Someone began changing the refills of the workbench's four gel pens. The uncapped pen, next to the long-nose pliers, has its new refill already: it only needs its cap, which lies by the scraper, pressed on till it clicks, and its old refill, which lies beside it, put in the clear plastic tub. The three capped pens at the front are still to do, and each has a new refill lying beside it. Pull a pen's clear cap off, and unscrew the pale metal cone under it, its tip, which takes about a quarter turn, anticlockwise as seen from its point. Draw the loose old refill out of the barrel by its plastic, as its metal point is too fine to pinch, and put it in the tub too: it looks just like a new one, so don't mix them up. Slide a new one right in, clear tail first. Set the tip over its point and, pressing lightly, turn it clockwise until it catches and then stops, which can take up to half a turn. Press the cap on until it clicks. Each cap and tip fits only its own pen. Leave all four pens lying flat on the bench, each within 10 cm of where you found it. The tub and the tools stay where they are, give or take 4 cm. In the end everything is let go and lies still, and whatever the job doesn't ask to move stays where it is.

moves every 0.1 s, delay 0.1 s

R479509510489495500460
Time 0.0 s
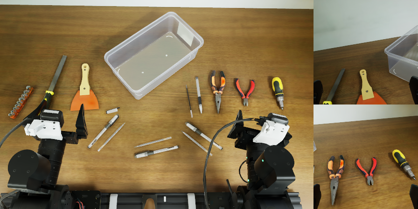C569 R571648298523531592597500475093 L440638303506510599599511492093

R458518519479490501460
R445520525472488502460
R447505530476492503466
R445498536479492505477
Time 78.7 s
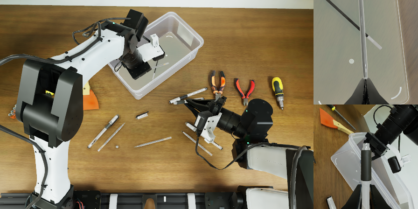C569 R522651310415515551524425561010 L489674346522597514551501414001

hold
L500502498
L500502498
L500502498
L499502499499500500516
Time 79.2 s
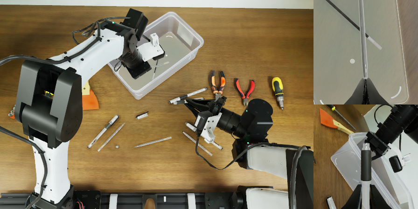C569 R522651310415515551524425561010 L489674346522597514551501414001

L499502499499500500516
L500502499500500500511
L501502499
L500502499
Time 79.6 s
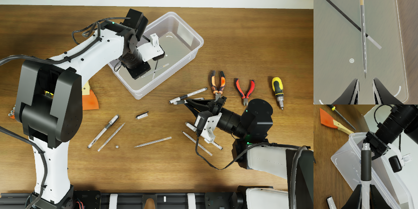C569 R522651310415515551524425561010 L489674346522597514551501414016

hold
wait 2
L501475500505500492500
L501450500510500484500
L505429501515501476500
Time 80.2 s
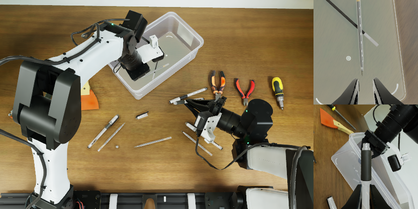C569 R522651310415515551524425562010 L489672344524596514551500414016

L504420502517501472500
L507448473511508475500
L510477444506515478500
L514497424503520481500
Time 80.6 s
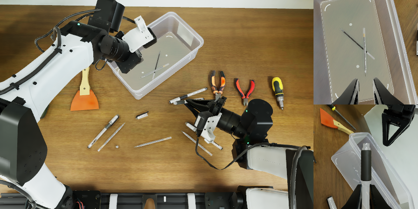C569 R522651310415515551524425562010 L489649341548582531551503414016

L515500419505522482500
L515505422506520483510
L515512426505518485510
L515532431501514490505
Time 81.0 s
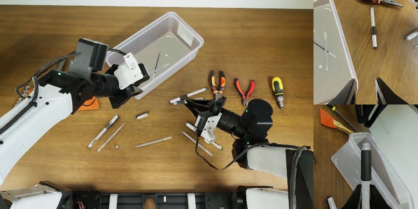C569 R522651310415515551524425562010 L490650316566570526536501407024

L513547435499509495500
L510556440497505498500
L507558445496501499500
L502553465495498501500
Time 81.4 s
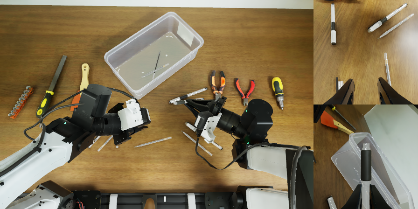C569 R522651310415515551524425562010 L493664294575563521524504403026

L499550480494496502500
L498534493494496503500
L496523493493498504500
L499510498496499502500
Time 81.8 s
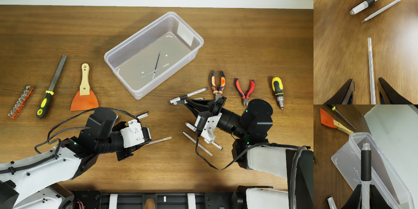C569 R522651310415515551524425562010 L493676287574563521525502403026

L500508499
L500508499
L500507499
L500504500
